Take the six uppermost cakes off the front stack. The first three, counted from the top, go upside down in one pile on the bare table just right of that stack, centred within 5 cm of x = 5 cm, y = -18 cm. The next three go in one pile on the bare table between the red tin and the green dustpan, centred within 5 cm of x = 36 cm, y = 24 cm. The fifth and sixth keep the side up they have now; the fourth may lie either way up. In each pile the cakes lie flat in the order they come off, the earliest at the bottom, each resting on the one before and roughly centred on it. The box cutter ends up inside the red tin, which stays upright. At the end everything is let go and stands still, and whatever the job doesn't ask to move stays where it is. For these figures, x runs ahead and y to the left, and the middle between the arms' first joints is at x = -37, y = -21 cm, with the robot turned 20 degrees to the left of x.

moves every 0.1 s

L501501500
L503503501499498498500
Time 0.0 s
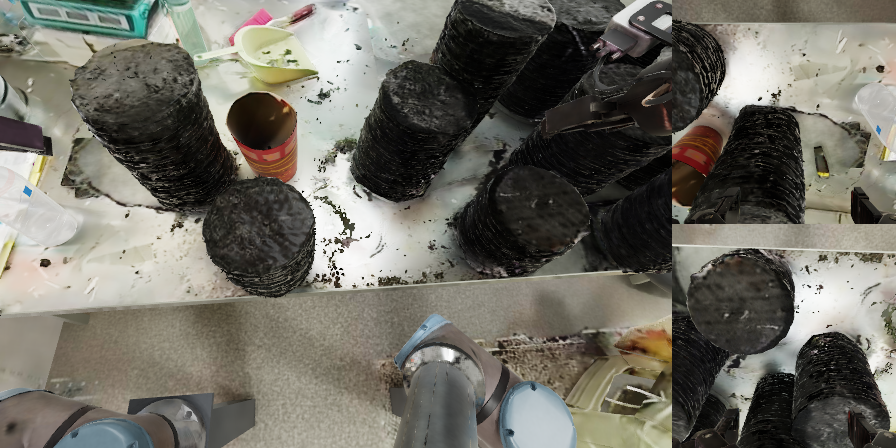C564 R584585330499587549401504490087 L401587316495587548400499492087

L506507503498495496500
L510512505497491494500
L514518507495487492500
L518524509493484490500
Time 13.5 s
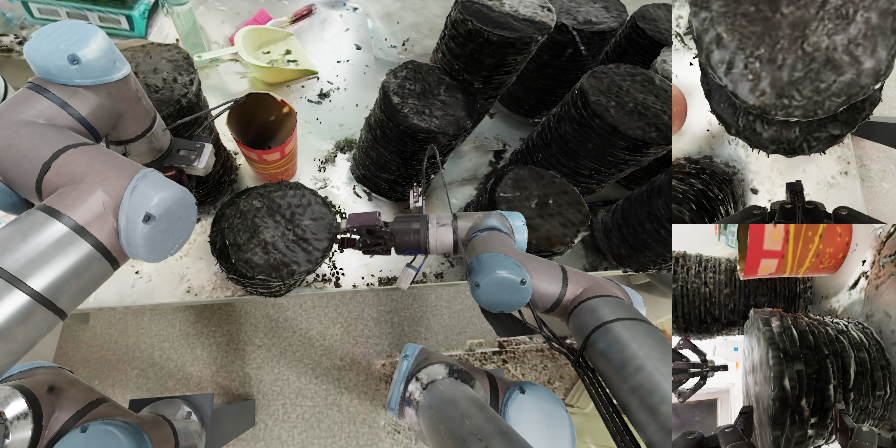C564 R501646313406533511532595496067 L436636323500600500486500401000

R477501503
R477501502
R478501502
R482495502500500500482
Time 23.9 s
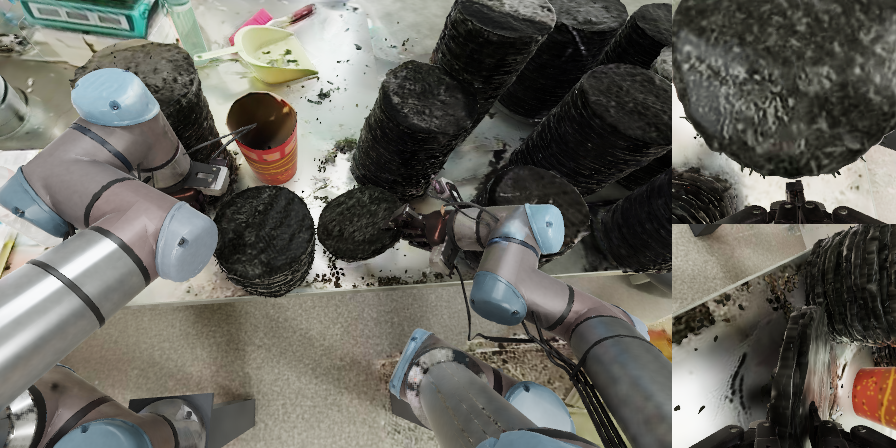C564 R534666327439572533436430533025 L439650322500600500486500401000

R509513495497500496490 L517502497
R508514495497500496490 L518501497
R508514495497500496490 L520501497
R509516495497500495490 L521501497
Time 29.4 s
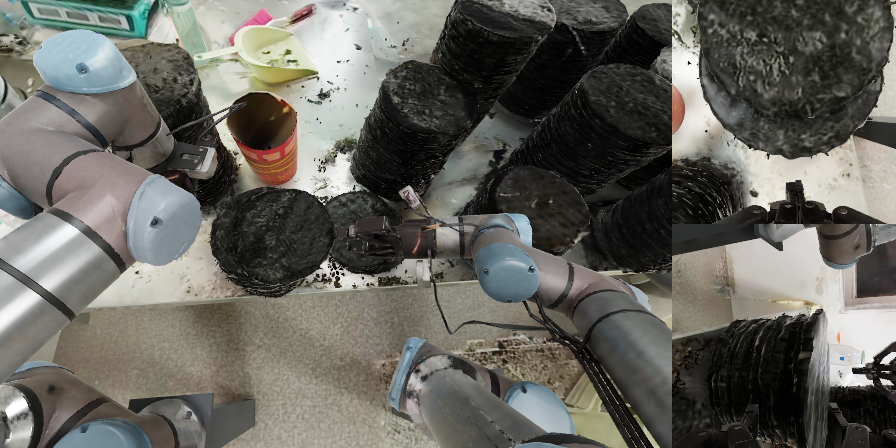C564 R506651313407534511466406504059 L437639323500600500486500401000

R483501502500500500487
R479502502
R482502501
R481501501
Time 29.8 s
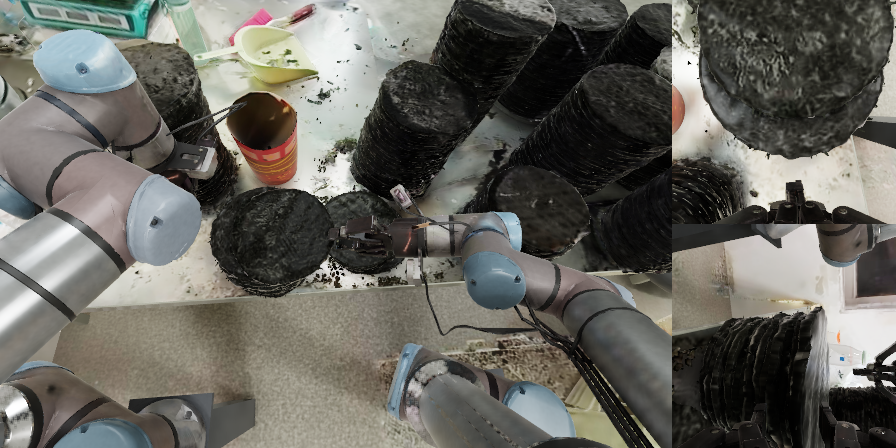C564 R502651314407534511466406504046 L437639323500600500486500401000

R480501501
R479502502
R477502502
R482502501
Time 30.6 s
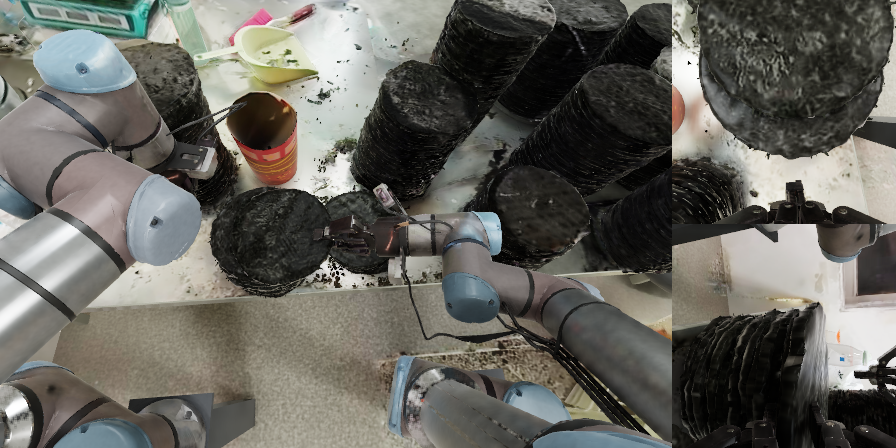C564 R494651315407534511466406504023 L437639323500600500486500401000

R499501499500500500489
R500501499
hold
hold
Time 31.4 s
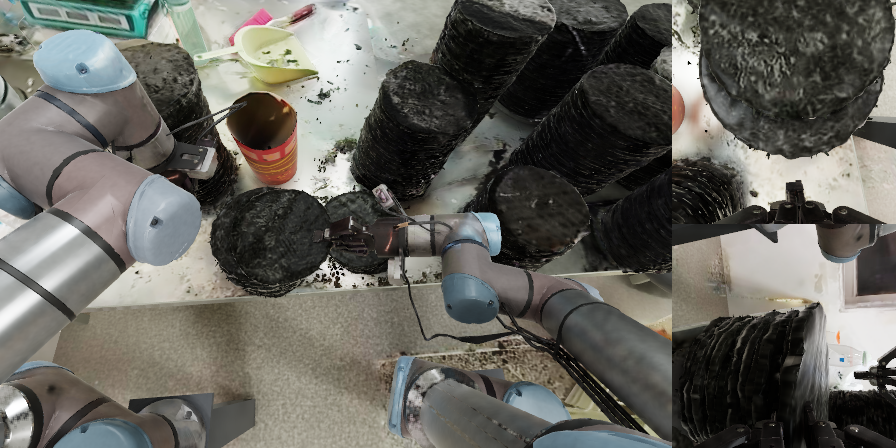C564 R494651314407534511466406504018 L437639323500600500486500401000

R500494500500500500481
R500488501500500500481
R500482501500500500481
R500483501
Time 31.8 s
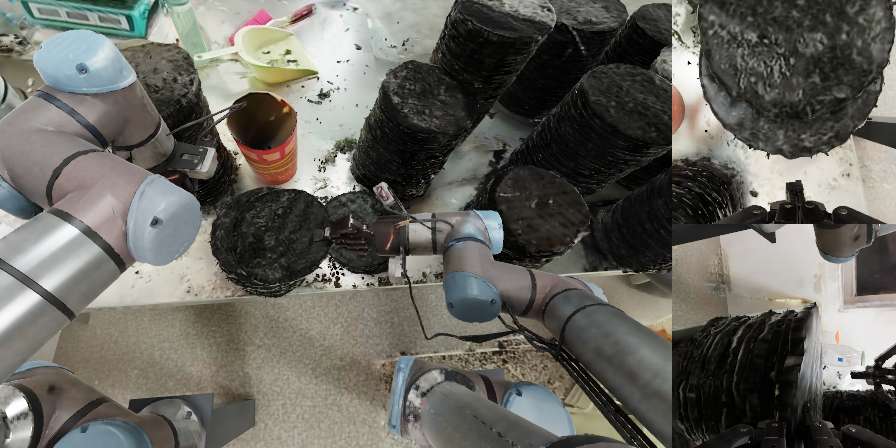C564 R494649315407534511466406504014 L437639323500600500486500401000

R499481500500500500485
R498480500500500500486
R497478500500500500487
R497479500500500500487
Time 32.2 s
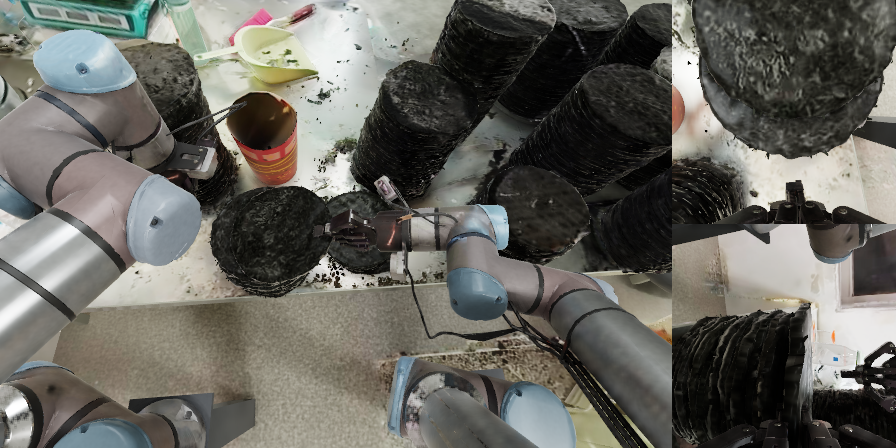C564 R494645315407534511466406504011 L437639323500600500486500401000

R495479500
R494478500500500500489
R493477501500500500490
R494479501500500500491
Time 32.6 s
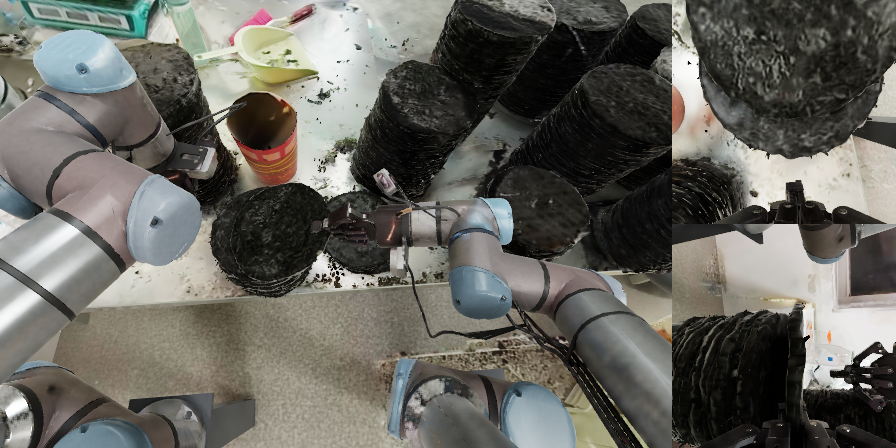C564 R493639315407535511466406504007 L437639323500600500486500401000

R495479500
R497478500
R498479500
R499483500
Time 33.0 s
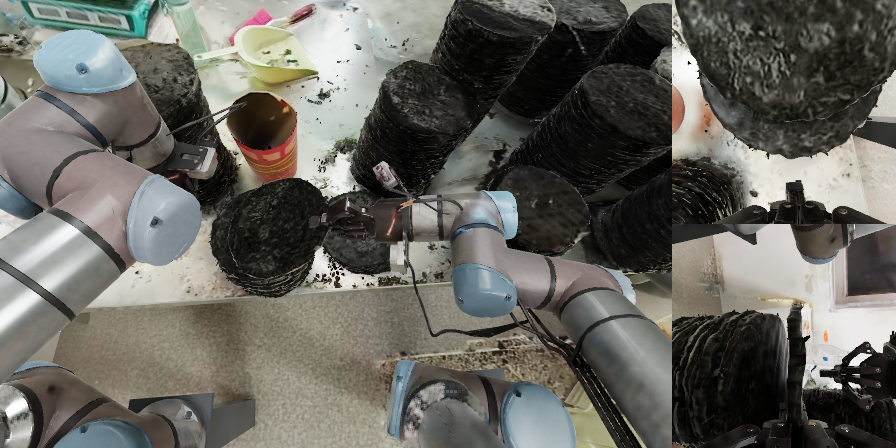C564 R492635315407535511465406504007 L437639323500600500486500401000

R499489500
R499493500
R499496500
R499498500
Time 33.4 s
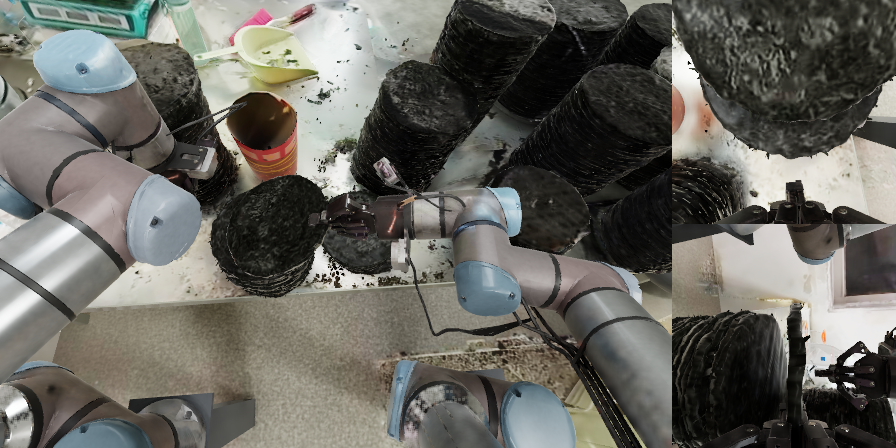C564 R492633315407535511465406504007 L437639323500600500486500401000

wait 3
R500497502
R500493509
R501487520499499499493
R502480533498498497493
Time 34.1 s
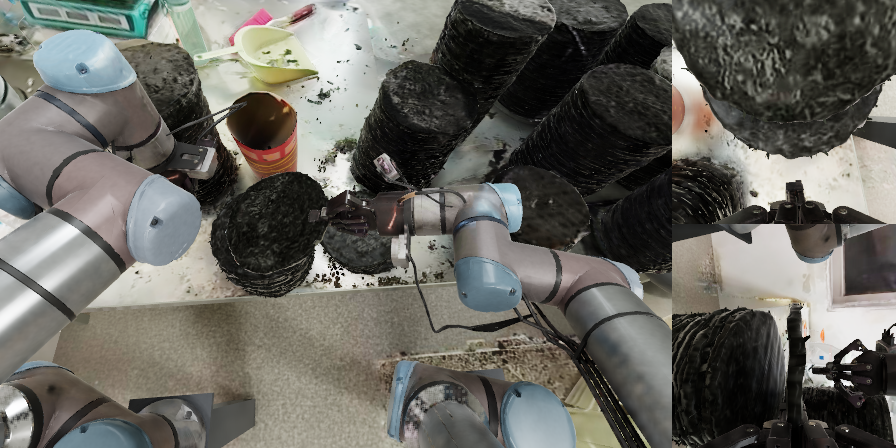C564 R492631317407535511465406504007 L437639323500600500486500401000

R502473547498498495493
R502468560497497493493
R501463573497497492493
R499460584497497491493
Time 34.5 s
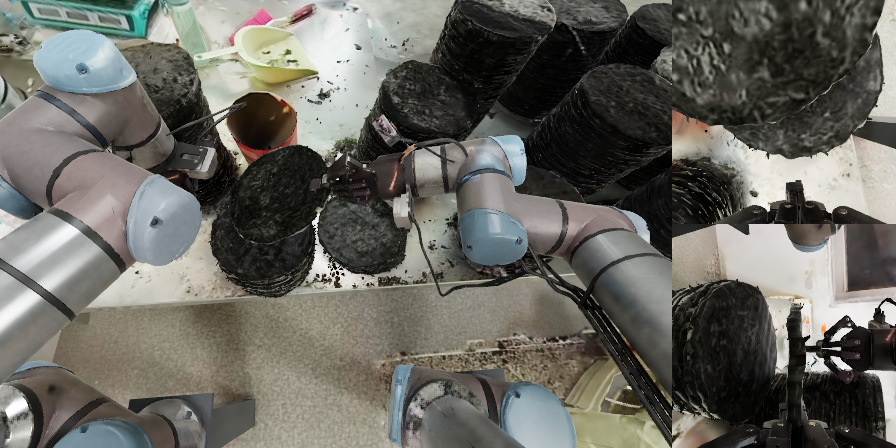C564 R492625328408539509462408505007 L437639323500600500486500401000

R496458593497497490493
R492459601497497490493
R488461606497498489493
R483464609497498489493
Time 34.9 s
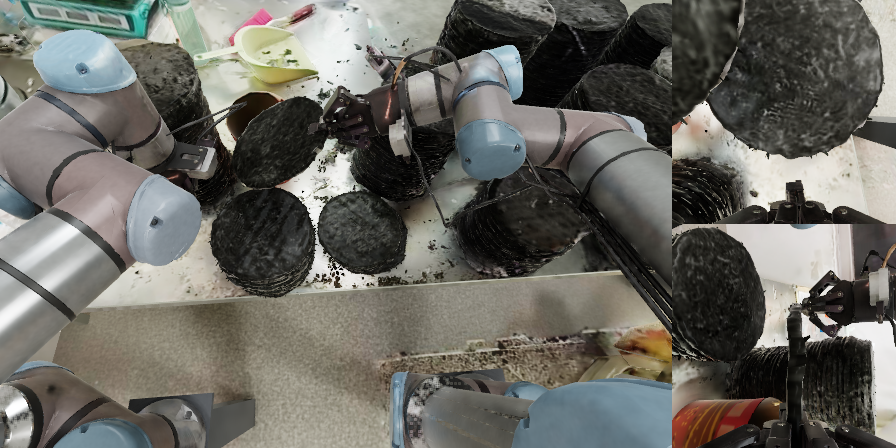C564 R491613354412547505453412506007 L437639323500600500486500401000

R478468609498499489493
R474473607498500489493
R471478603499500490493
R468483597499501490493
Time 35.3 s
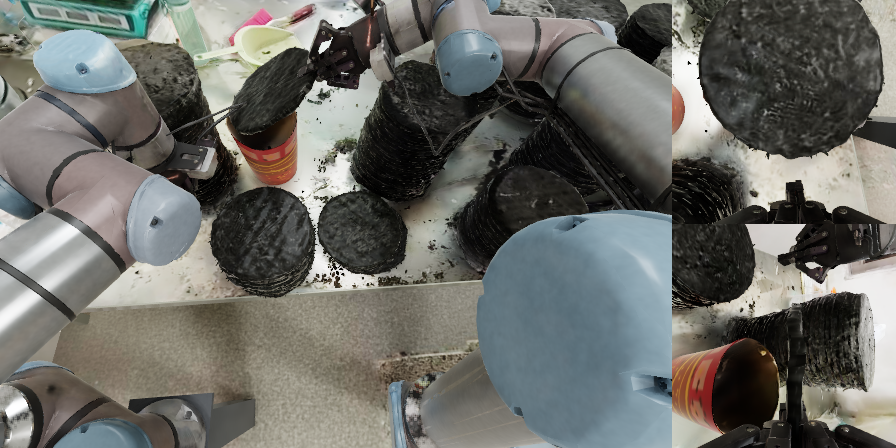C564 R485606380417555504445417507007 L437639323500600500486500401000

R467488589499501491493
R467492579500502492493
R469495569500502493493
R472498557500502494493
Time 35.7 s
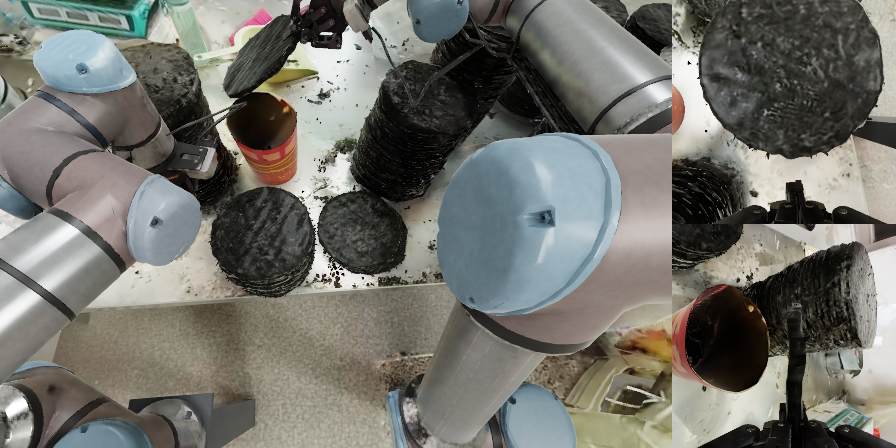C564 R478603398420560504440420508007 L437639323500600500486500401000

R476499545500501495493
R482501532500501497493
R489501520
R494502512
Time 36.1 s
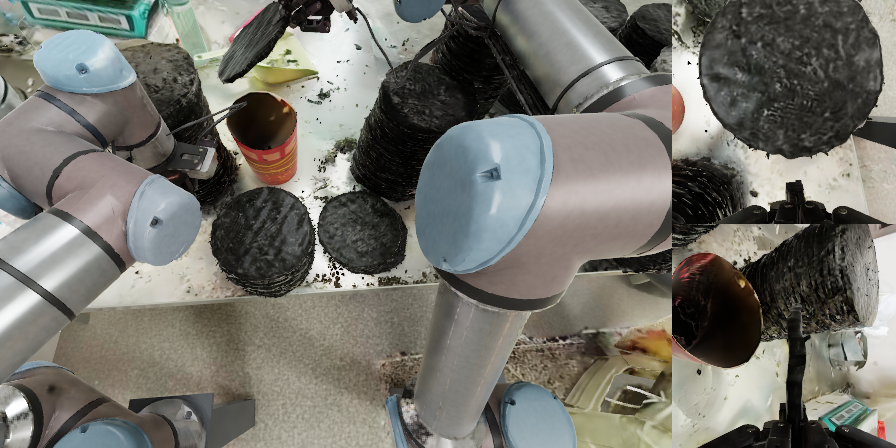C564 R472603408423563506437422508007 L437639323500600500486500401000

R497502506
R498502503
R499501501
hold
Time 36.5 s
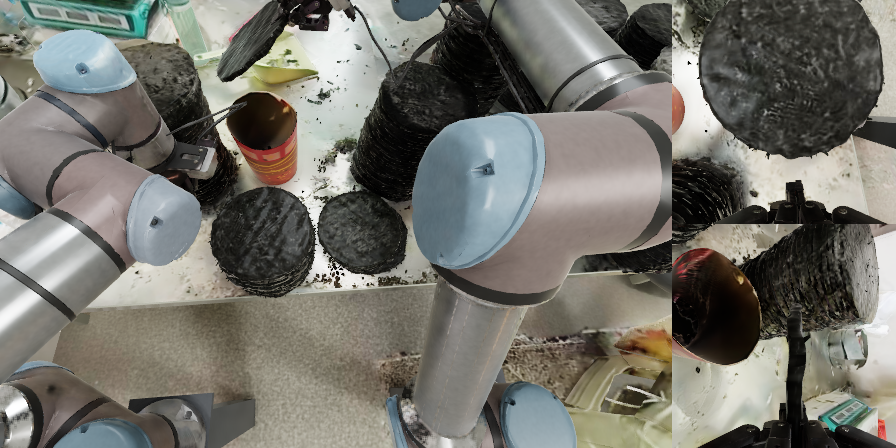C564 R471603409423563506437423508007 L437639323500600500486500401000

hold
R495511507499501498493
R481536525498504493493
R461570547497508487493
R440604566497513482493
R447591556498511485493
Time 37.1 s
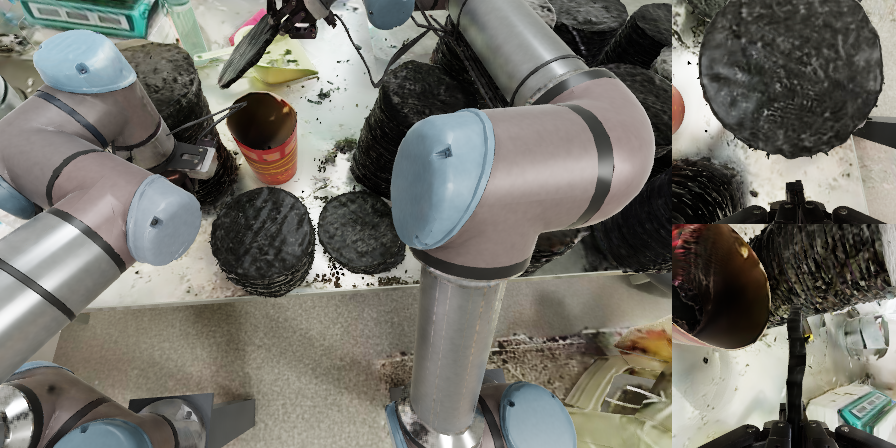C564 R464616419429570508431429513007 L437639323500600500486500401000

R437605559499514485493
R436604553500515486493
R450582540501512490493
R458568530501511492493
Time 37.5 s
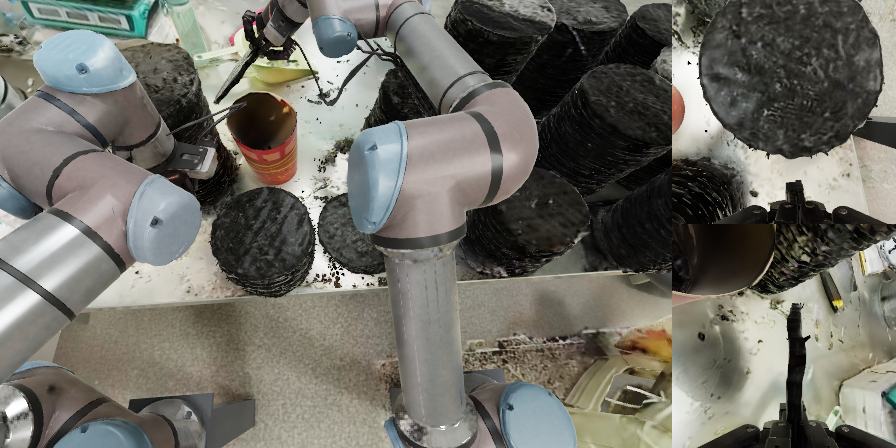C564 R451637430438577514426437521007 L437639323500600500486500401000

R473544518501507495493
R484527511500505497493
R491515506
R496508503
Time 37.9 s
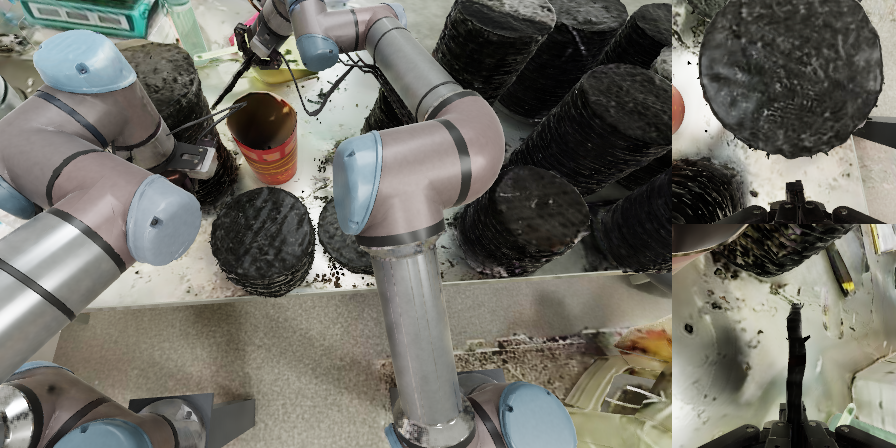C564 R444648435442580519424439525007 L437639323500600500486500401000

R498504501
R499503500
R499502500
hold
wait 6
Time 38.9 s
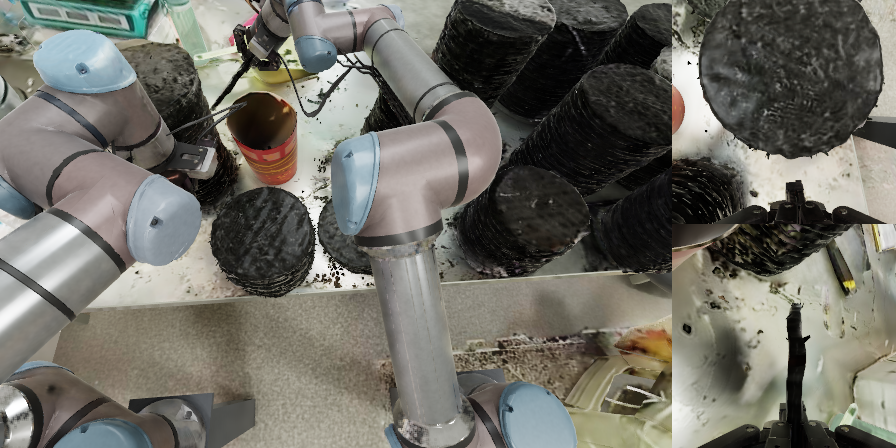C564 R444649435443580519424440526007 L437639323500600500486500401000

hold
R501506500 L500505500
R501512500 L500509500
R501517500 L500514500
R501520500 L500516499
R505520498499500498493 L500518499
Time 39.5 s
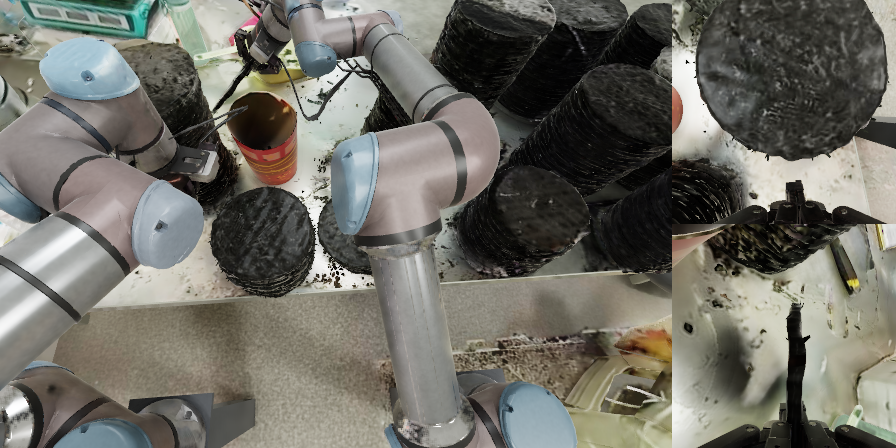C564 R444652435443580519424440526007 L437641323500600500486500401000

R510519497499500495493 L500520499
R514518495498499493493 L500521500
R514514495498499493493 L500518500
R515514494497500492493 L500518500
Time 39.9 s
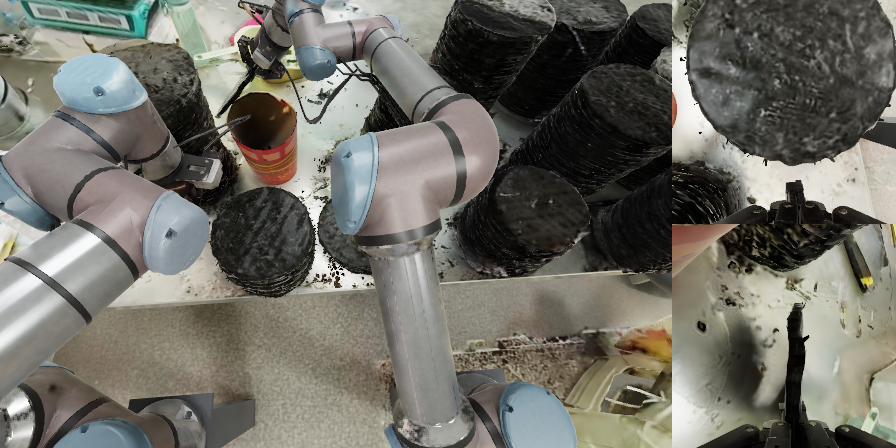C564 R446655434445582518422442526007 L437645323500600500486500401000

R517515493497500492492 L500518500
R518517493496500491492 L500519500
R516515494497500492490 L500517500
R516515493497500491489 L501515499
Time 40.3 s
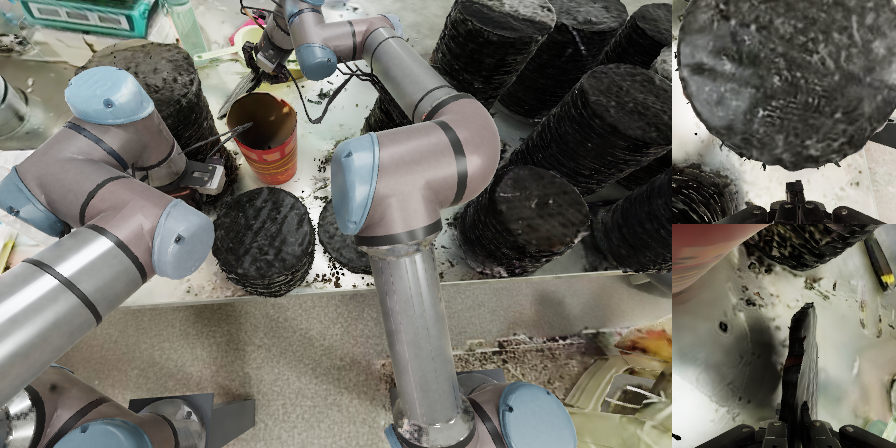C564 R450659433452586516418449527012 L437650323500600500486500401000

R516516493497500491488 L503512499
R517517493496500491486 L504510499
R515515494497500492485 L504507499
R515516494497500492484 L509505498
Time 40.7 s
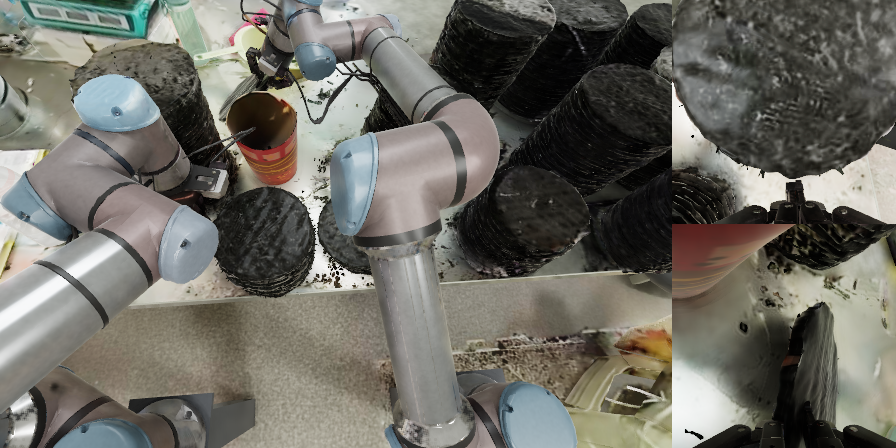C564 R453662432458590514415455528017 L437652323500600500486500401000

R514517495497500491483 L514503498
R515520494496500490482 L518502497
R513518495497500492481 L517502497
R513519495496500491480 L518501497
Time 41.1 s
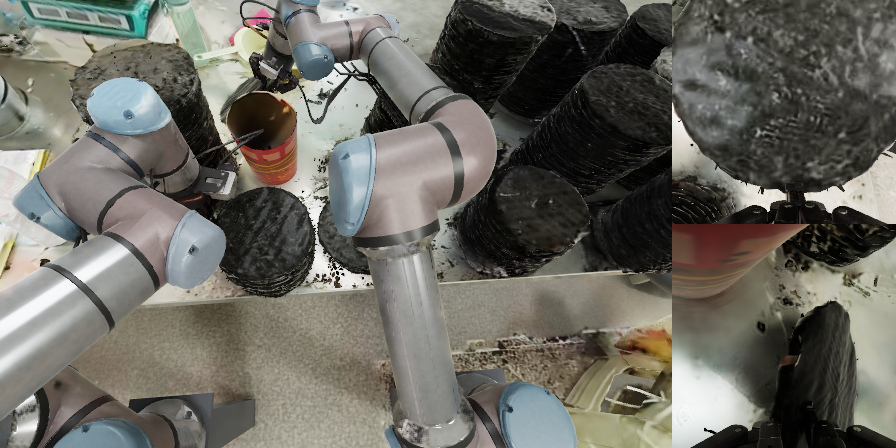C564 R456665431463592513412461529021 L441652322500600500486500401000

R512520495496500491479 L519501497
R512522495496500490478 L521501496
R510519495497500492477 L518501497
R510520495497500492476 L519501497
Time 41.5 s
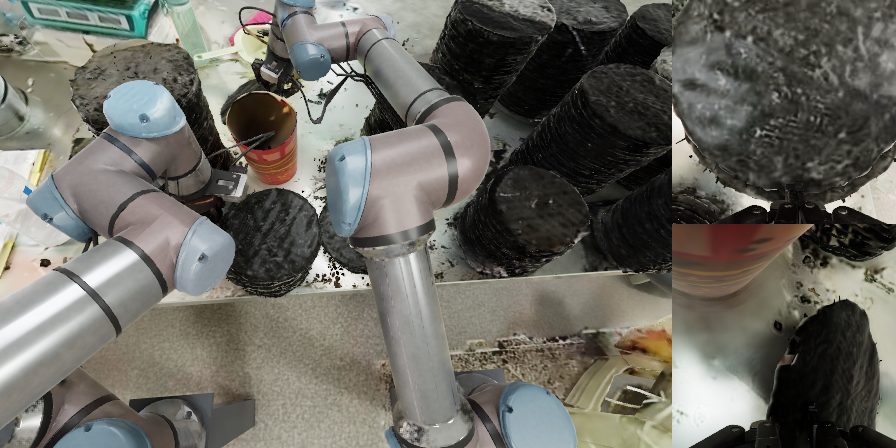C564 R459670430471595510410469530024 L446653321500600500486500401000

R509520495496499492476 L520501497
R510522495496499491475 L522500497
R508519496496499492474 L518500498
R505514496497500494473 L509498499
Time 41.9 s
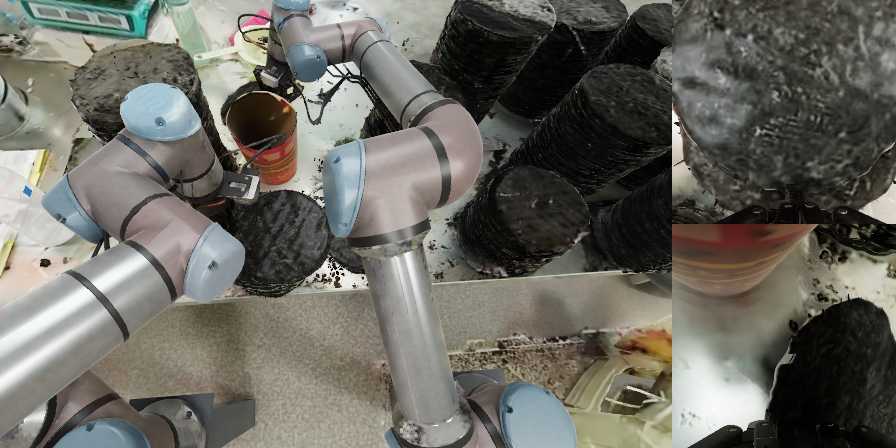C564 R461674430477597508408476530027 L450653320500600500486500401000

R503510497498500496473 L500497501
R502506498499500498523 L492493502
R501504498499500499523 L487490502
R501503498499500499523 L483487503
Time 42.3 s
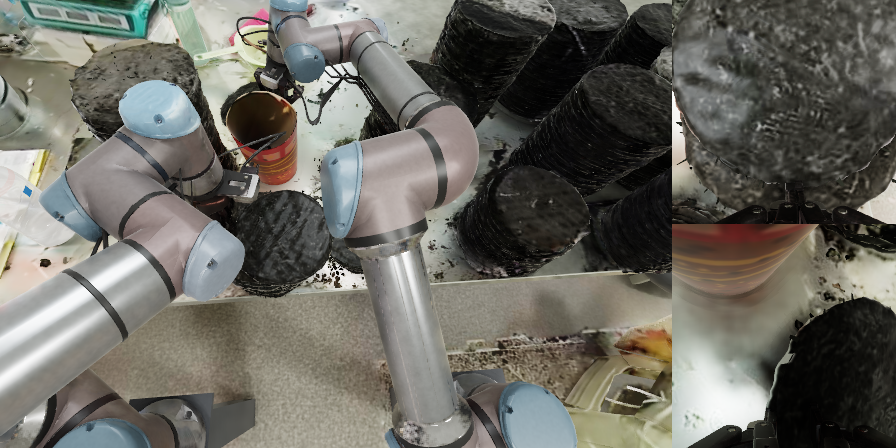C564 R462676429479598507407478531032 L449652321500600500486500401000

R501503498500500499523 L483486503
R500501499500500500515 L486489502
R500494500 L486488502
R500488499 L485488502
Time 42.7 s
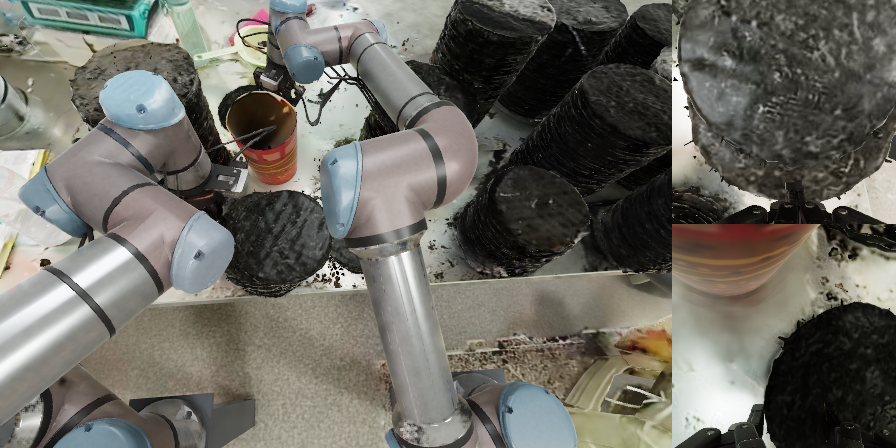C564 R462676429480598507407479531050 L446649321500600500486500401000

R500481499 L483486503
R500477500 L483486503
R500473500 L482485503
R500473500 L481484503
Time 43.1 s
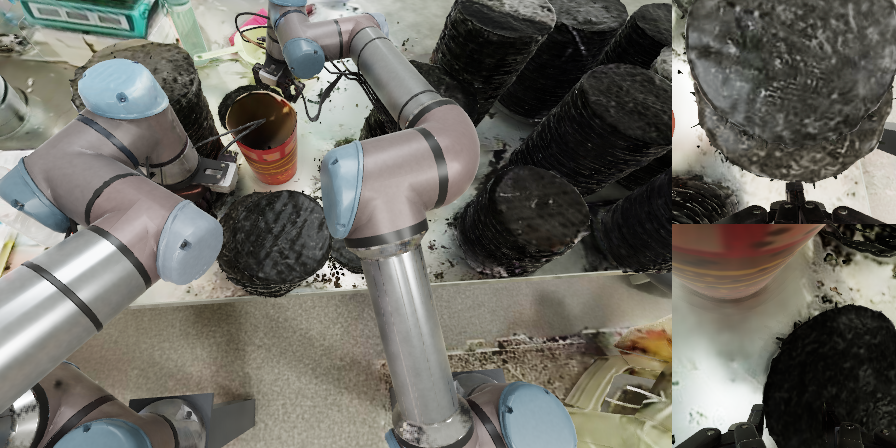C564 R462672429480598506407479531050 L442646322500600500486500401000

R500472500 L481484503
R500472500 L481484503
R500478500 L486488502
R500483500 L490492501
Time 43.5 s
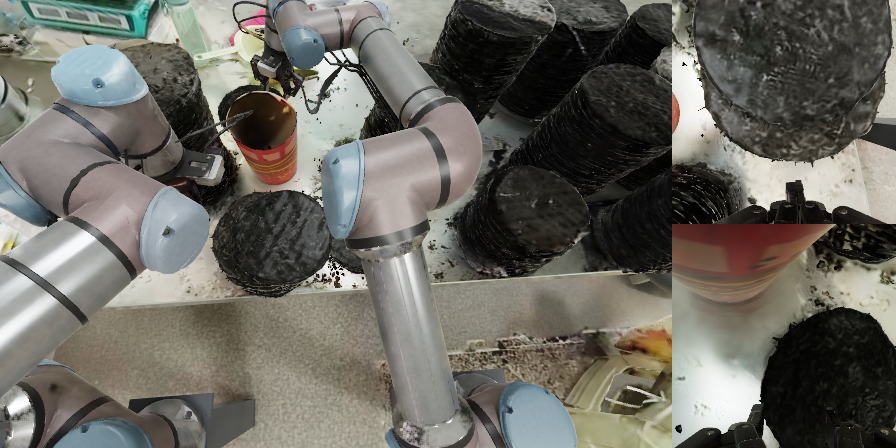C564 R462667429480598506407479531050 L438642322500600500486500401000

R500489500 L494495501
R500492500 L497497500
R500494500 L498498500
R500495500
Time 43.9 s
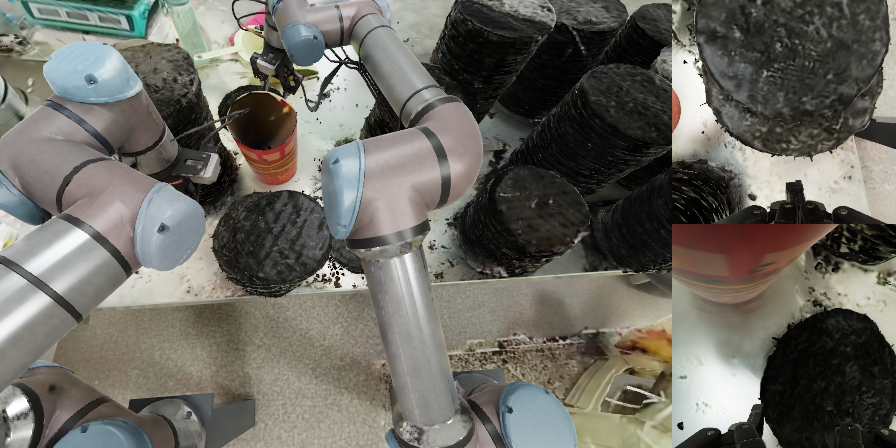C564 R462666429480598506407479531050 L437642322500600500486500401000

R500495500
R500496500
R500497500
hold
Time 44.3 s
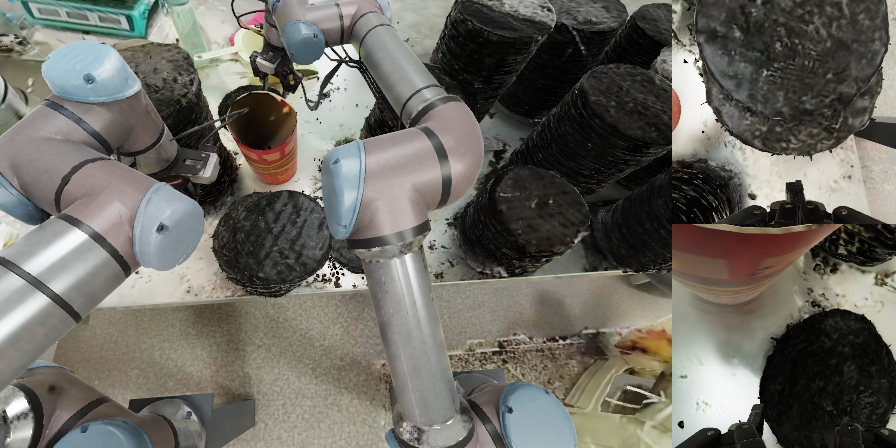C564 R462665429480598507407478531050 L437641322500600500486500401000

hold
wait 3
R503499498
R508492493499497500500
R517482484498494501500
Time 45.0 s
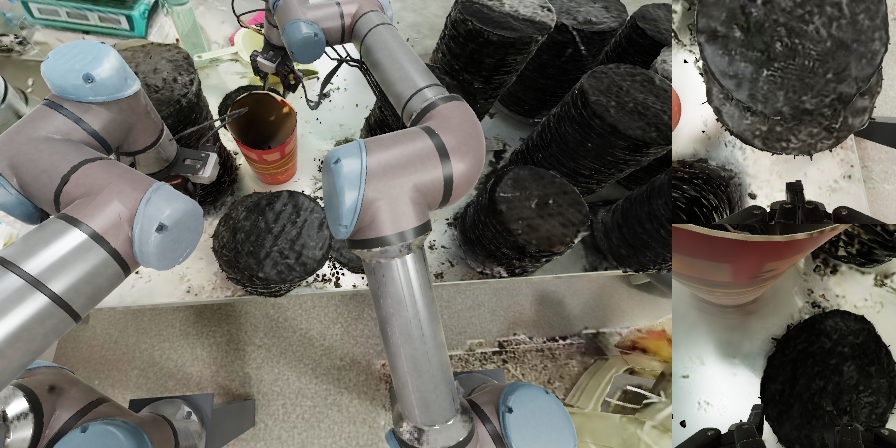C564 R462664428479598506407478530050 L436641322500600500486500401000

R526471473497490502500
R537460460496487503500
R546451445496484505500
R553444430495481506500
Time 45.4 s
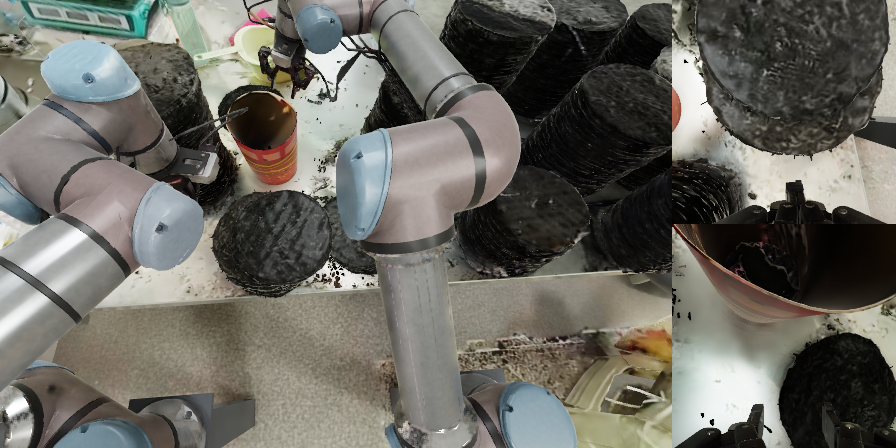C564 R470655420477597501405477521050 L436641322500600500486500401000

R558441414495479508500
R561441400496477510500
R547456418497482508500
R546460409498482509500
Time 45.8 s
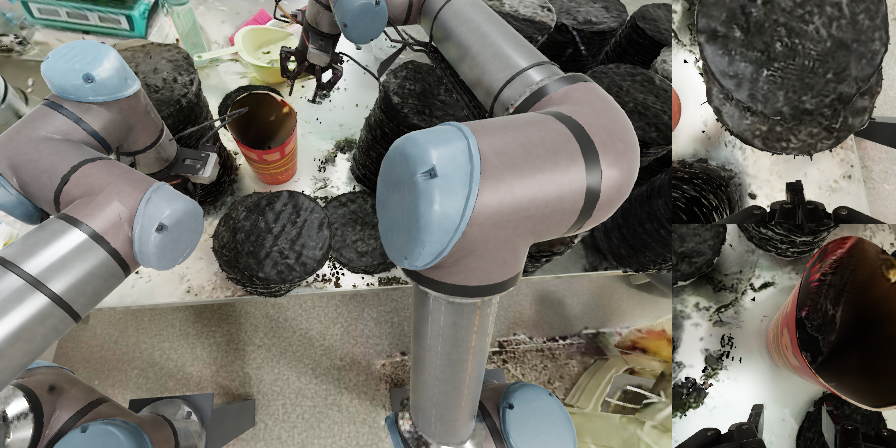C564 R484641400470595494405471506050 L436641322500600500486500401000

R544465400498482510500
R545468386498480512500
R535476408499484510500
R532481402500484511500
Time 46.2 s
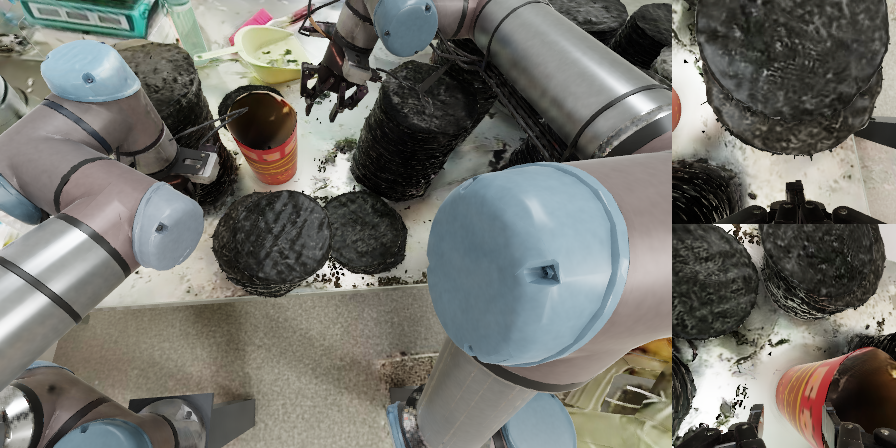C564 R494633378465593488407464493050 L436641322500600500486500401000

R528487400500485511500
R526491394501485512500
R523496395501485512500
R518500403502487512500
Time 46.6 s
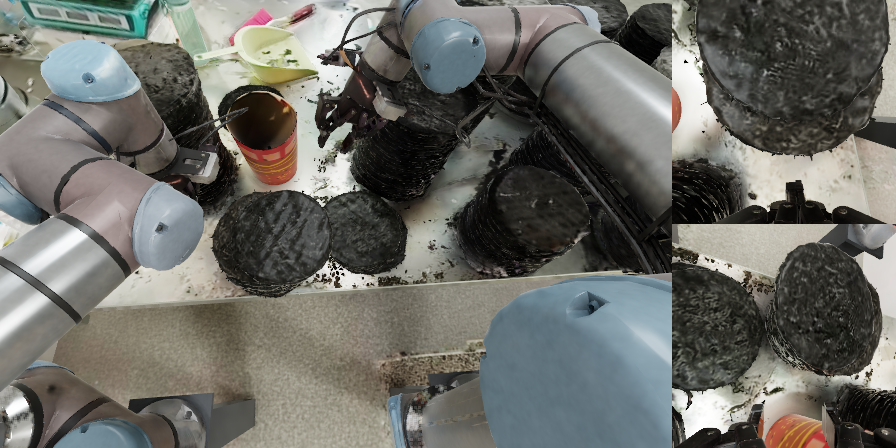C564 R501629355458589483412455482050 L437641323500600500486500401000

R514503419502489510500
R509504440501492507500
R505504461501495505500
R503503478500497503500
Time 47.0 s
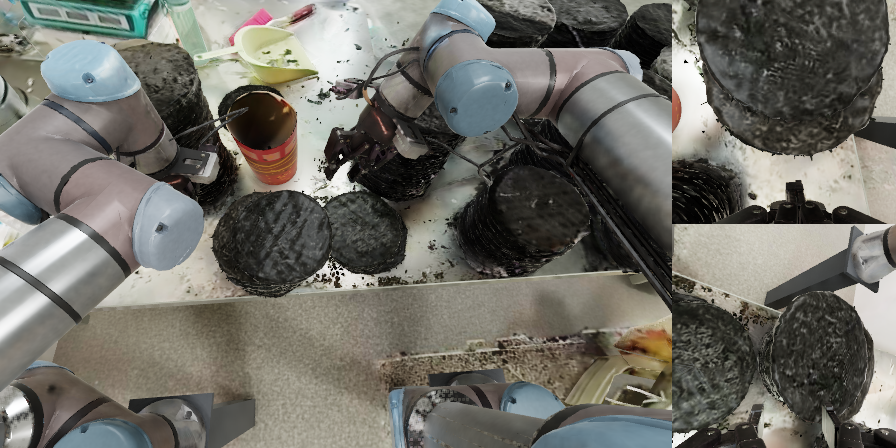C564 R504630336452586481418449474050 L437641323500600500486500401000

R501503488
R501502494
R500502497
R500501498
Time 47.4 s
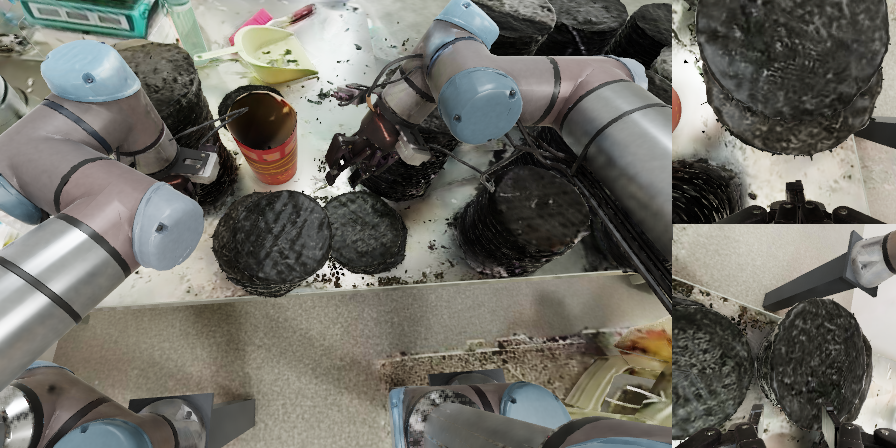C564 R504630334452585480419448473050 L437641323500600500486500401000

hold
R501504497499501501500
R503512491497502505500
R506523482495505512500
R508534472493509519500
R508542464492513526500
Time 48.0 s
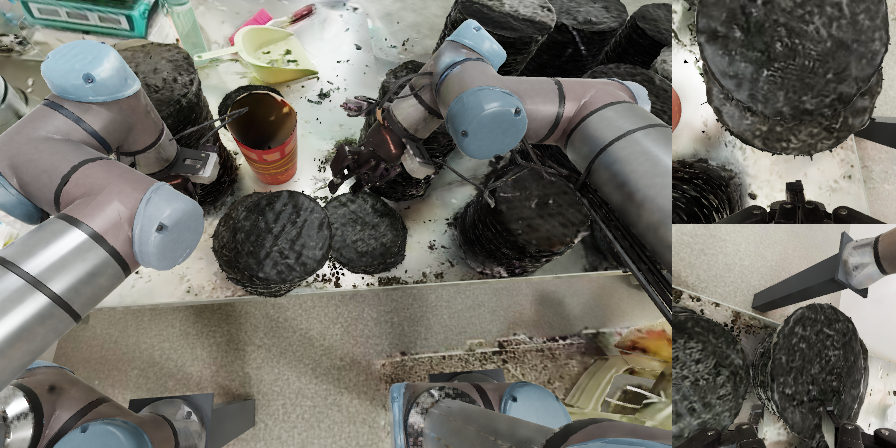C564 R506634330444580479423440478050 L437641323500600500486500401000

R507547458493518532500
R504547457495522536500
R501544459497526538500
R499538464500528536500
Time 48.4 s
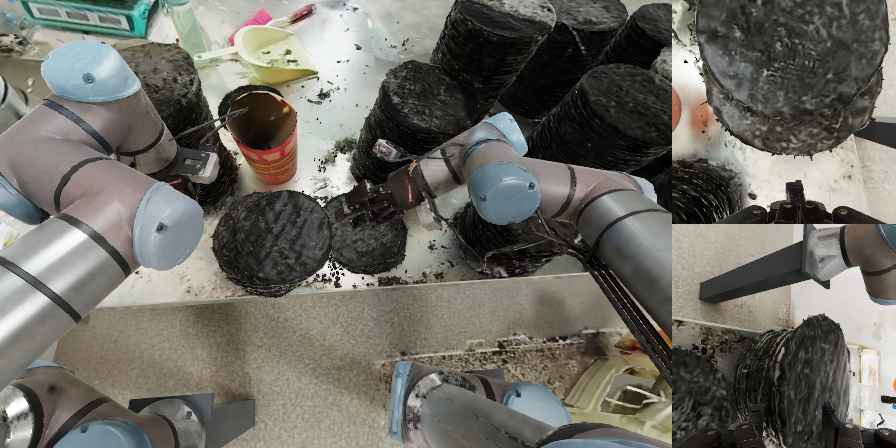C564 R507644321424563484438422491050 L437641322500600500486500401000

R497532471502528533500
R497525478503526527500
R497518485503521520500
R498511491502514513500
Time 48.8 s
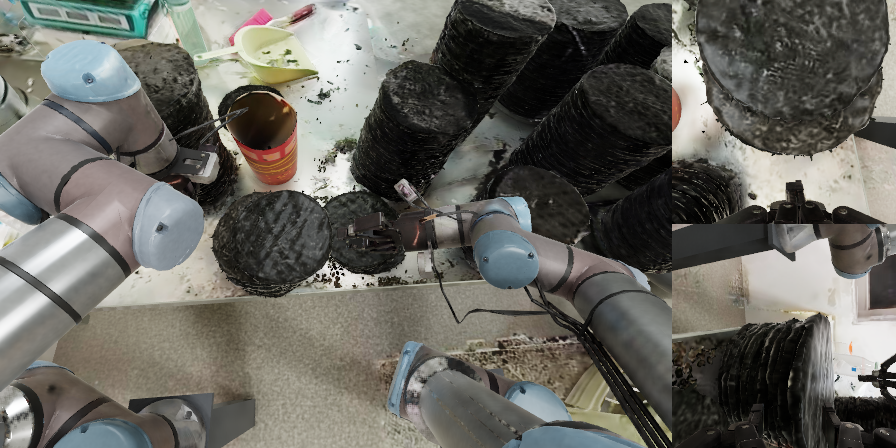C564 R507652314408539506461408503050 L437641322500600500486500401000

R499506495501508508500
R499503498500504504500
R500502499
hold
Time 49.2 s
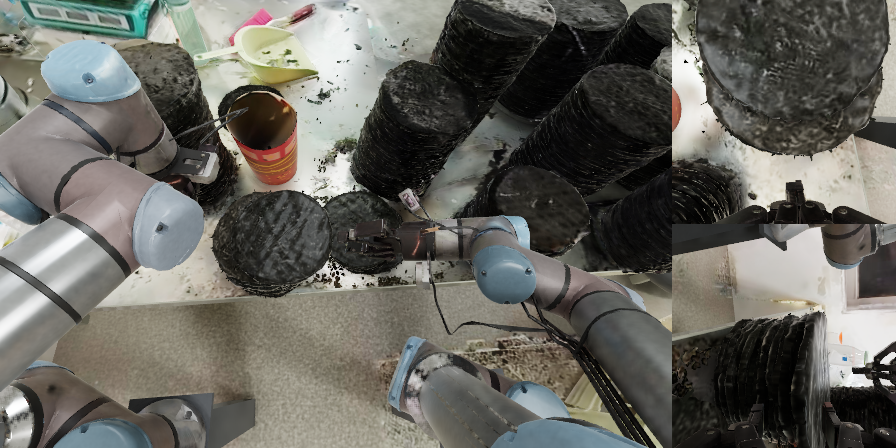C564 R506653313407535511466406504050 L437641322500600500486500401000

hold
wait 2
R493501500500500500495
R487501501500500500495
R482501502500500500495
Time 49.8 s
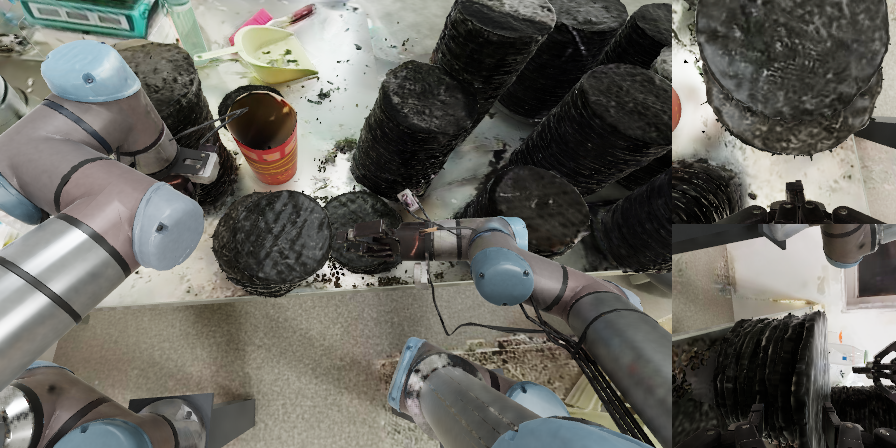C564 R505653313407534511466406504048 L437641322500600500486500401000

R478501502
R482501502
R481501502
R480501502
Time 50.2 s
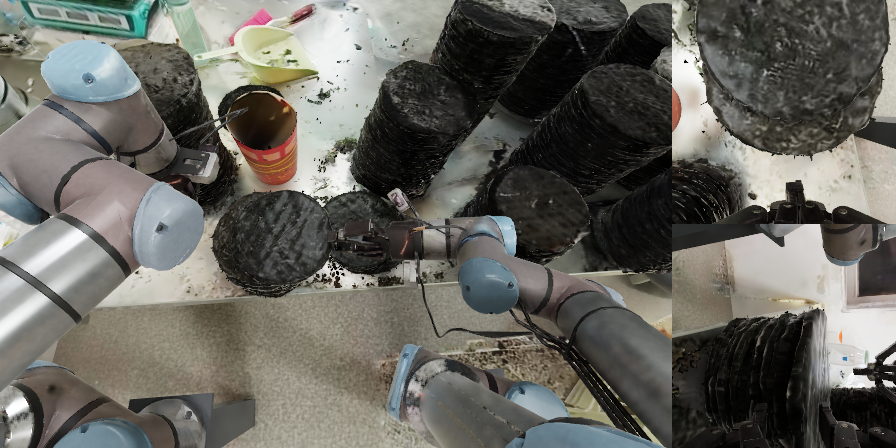C564 R501654314407534511466406504045 L437641322500600500486500401000

R478501502
R477501502
R481501502
R486500501500500500472
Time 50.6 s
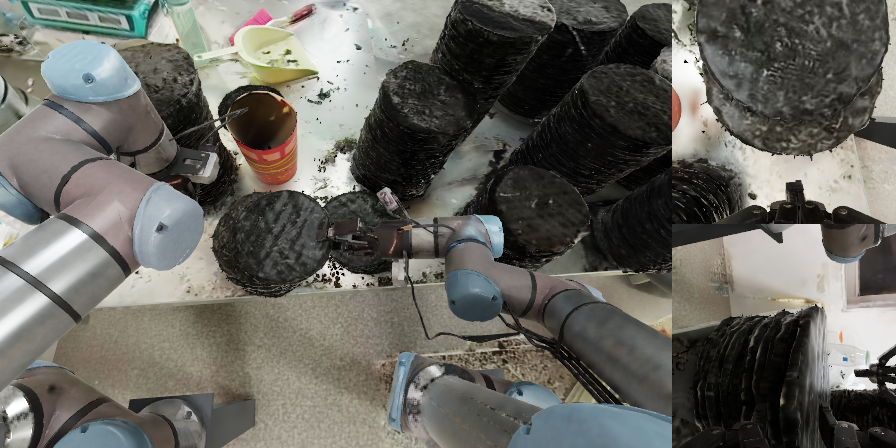C564 R496654314407534511466406504045 L437641322500600500486500401000

R492500500500500500472
R495500500500500500472
R498500500
R499500500500500500489
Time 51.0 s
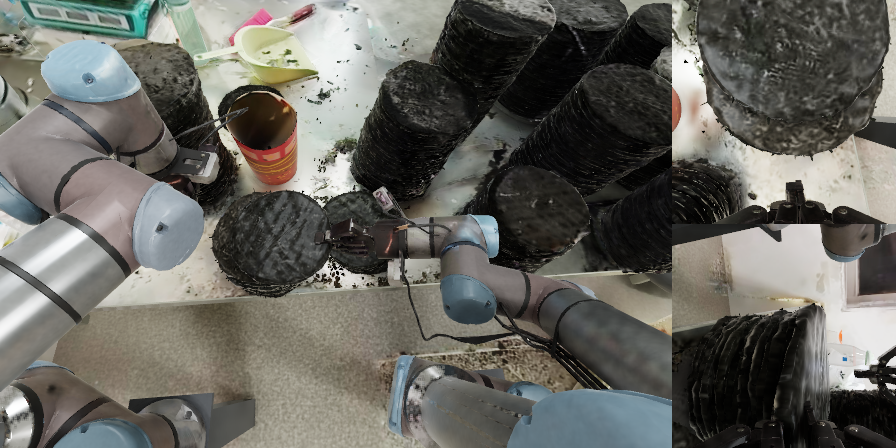C564 R494654315407534511466406504018 L437641322500600500486500401000

hold
hold
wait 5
R500494500500500500482
R500488500500500500482
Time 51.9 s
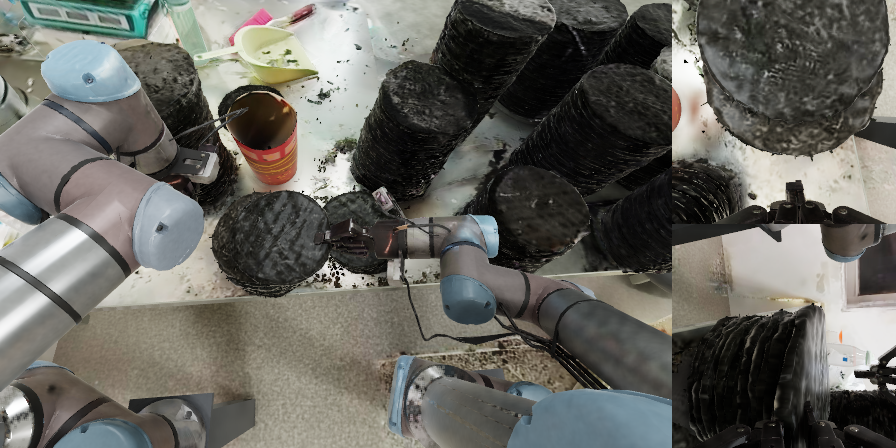C564 R494654314407534511466406504017 L436641322500600500486500401000

R500482500500500500482
R500482501
R499480501500500500485
R498479501500500500486
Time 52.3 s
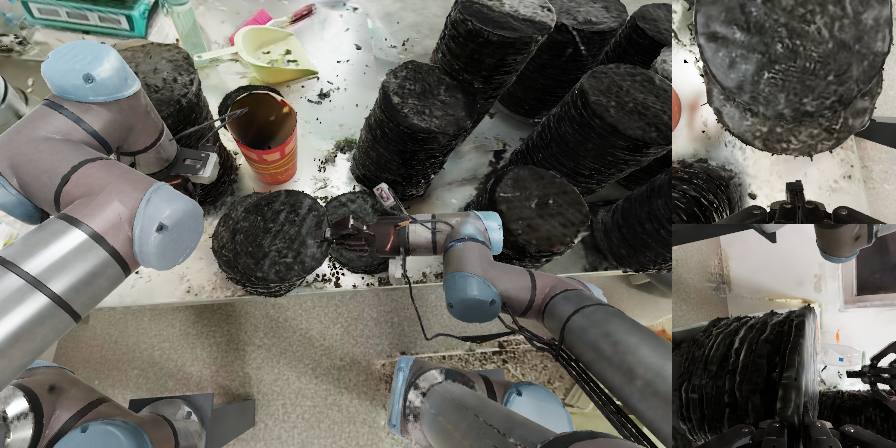C564 R494650314407534511466406505012 L436641322500600500486500401000

R497477501500500500487
R497479501501500500487
R496478501
R495478501501500500489
